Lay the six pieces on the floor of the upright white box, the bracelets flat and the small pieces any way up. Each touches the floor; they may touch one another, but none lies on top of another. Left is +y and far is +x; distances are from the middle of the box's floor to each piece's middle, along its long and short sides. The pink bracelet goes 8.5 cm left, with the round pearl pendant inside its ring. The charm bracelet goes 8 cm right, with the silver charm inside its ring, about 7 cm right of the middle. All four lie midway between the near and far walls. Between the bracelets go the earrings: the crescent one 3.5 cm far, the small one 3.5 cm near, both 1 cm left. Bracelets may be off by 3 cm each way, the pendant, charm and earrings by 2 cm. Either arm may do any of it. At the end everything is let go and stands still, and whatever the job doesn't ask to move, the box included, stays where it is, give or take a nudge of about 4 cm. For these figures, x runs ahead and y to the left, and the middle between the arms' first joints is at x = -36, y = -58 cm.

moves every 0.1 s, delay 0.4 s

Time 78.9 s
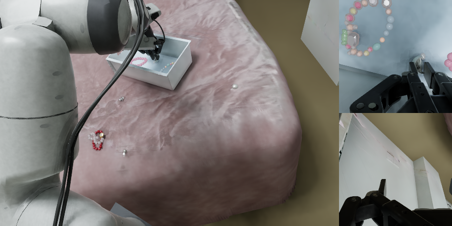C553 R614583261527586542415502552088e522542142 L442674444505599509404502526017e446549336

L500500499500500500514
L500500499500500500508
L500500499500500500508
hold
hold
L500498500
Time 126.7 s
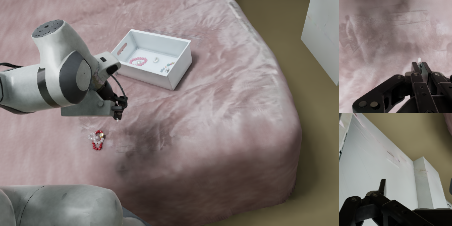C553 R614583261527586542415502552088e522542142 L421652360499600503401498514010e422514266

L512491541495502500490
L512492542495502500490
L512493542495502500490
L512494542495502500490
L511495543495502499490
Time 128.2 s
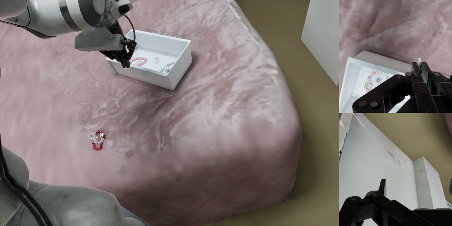C553 R614583261527586542415502552088e522542142 L429640404498600500402498522010e427518299

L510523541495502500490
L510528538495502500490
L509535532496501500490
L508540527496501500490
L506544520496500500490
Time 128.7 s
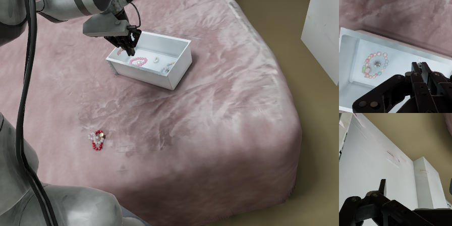C553 R614583261527586542415502552088e522542142 L431641418498600500403498524010e428523310

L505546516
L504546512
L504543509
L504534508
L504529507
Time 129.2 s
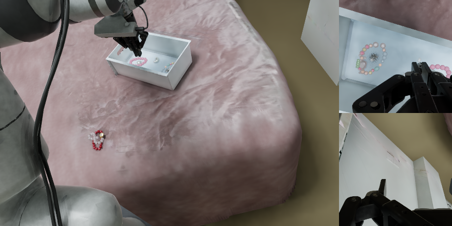C553 R614583261527586542415502552088e522542142 L433653427498600497403499525010e430532323

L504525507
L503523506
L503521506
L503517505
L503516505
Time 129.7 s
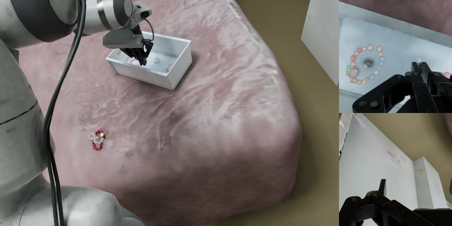C553 R614583261527586542415502552088e522542142 L433665428498600496403499525010e431537329

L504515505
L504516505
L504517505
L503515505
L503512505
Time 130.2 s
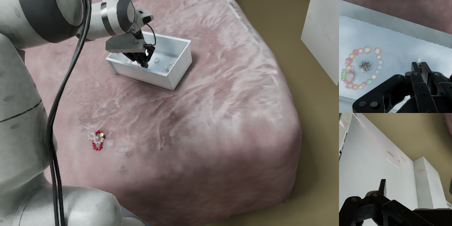C553 R614583261527586542415502552088e522542142 L433670429498600496403499525010e431539331

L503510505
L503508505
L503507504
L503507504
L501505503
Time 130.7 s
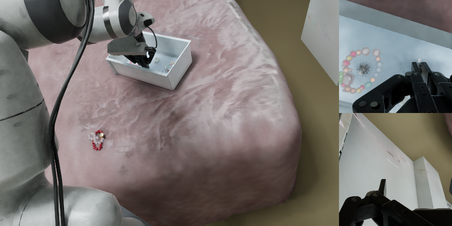C553 R614583261527586542415502552088e522542142 L433673429498600496403499525010e432541333

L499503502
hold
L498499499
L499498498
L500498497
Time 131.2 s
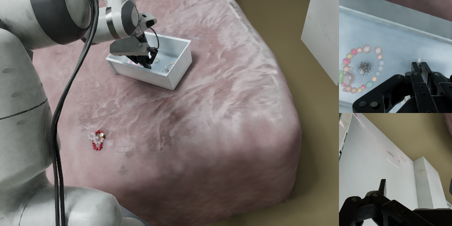C553 R614583261527586542415502552088e522542142 L435675430498600495403499525010e432542334

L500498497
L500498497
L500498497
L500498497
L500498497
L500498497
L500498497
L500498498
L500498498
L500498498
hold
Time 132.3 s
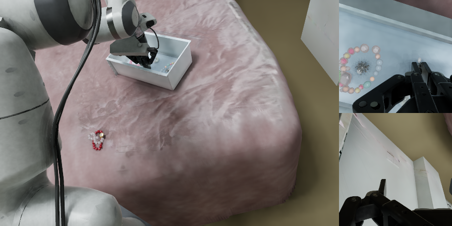C553 R614583261527586542415502552088e522542142 L434675430498600495403499525010e433543334

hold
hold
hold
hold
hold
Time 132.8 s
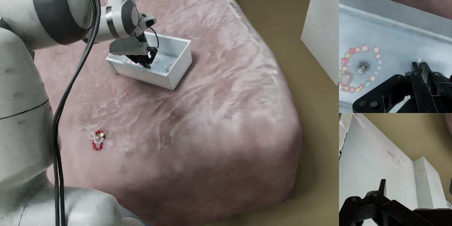C553 R614583261527586542415502552088e522542142 L434674430498600495403499525010e433543334

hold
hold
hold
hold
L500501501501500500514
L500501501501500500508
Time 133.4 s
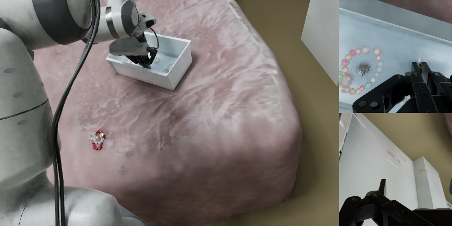C553 R614583261527586542415502552088e522542142 L434674430498600495403499525010e433542334

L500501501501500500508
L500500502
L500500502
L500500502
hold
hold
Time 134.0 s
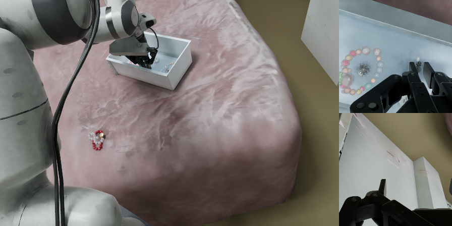C553 R614583261527586542415502552088e522542142 L434674429498600495403499525017e433542334

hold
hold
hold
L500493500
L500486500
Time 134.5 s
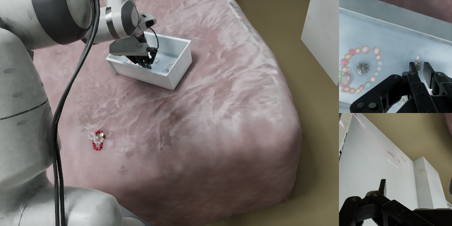C553 R614583261527586542415502552088e522542142 L434674430498600496403499525017e432542334

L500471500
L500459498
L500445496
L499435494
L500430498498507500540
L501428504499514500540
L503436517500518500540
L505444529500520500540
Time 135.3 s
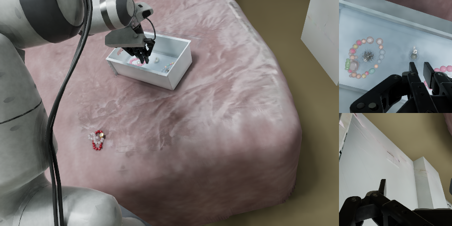C553 R614583261527586542415502552088e522542142 L434663431498600498403499525017e432538330

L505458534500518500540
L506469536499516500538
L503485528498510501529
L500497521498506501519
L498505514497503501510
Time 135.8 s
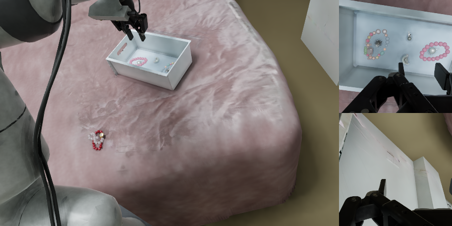C553 R614583261527586542415502552088e522542142 L436638435500600501409500541053e431531322

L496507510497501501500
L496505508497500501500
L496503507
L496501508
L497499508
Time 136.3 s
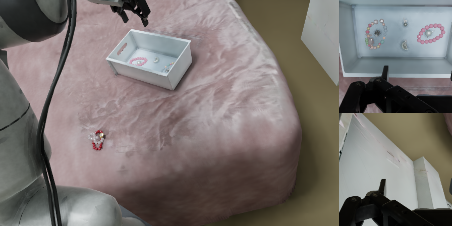C553 R614583261527586542415502552088e522542142 L439631441501600502414499551087e431532324

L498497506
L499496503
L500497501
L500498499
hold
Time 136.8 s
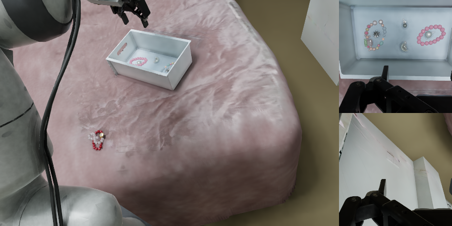C553 R614583261527586542415502552088e522542142 L438633443501600499414501551087e431535327

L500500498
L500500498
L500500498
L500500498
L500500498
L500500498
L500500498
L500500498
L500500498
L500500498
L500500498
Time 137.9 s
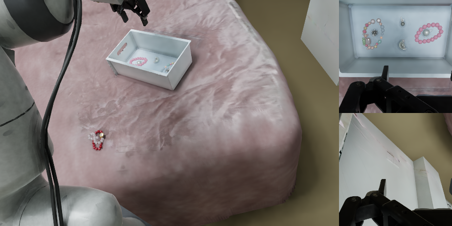C553 R614583261527586542415502552088e522542142 L437632444500600500414500551087e431535327

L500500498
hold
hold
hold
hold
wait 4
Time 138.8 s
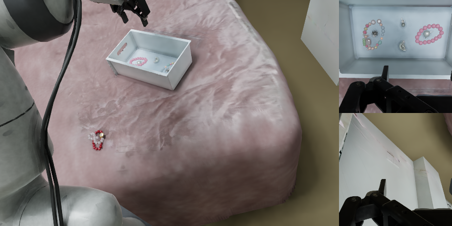C553 R614583261527586542415502552088e522542142 L437632443500600499414500551087e431535327

hold
hold
hold
hold
hold
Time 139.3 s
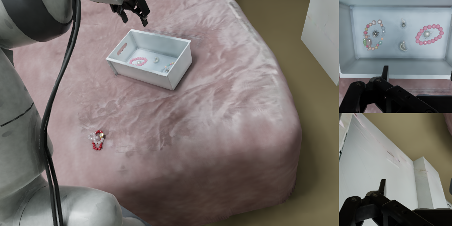C553 R614583261527586542415502552088e522542142 L438632443500600499414500551087e431535327

hold
hold
hold
hold
hold
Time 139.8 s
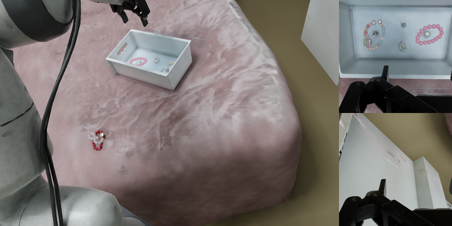C553 R614583261527586542415502552088e522542142 L438632443500600499414500551087e431535327

done
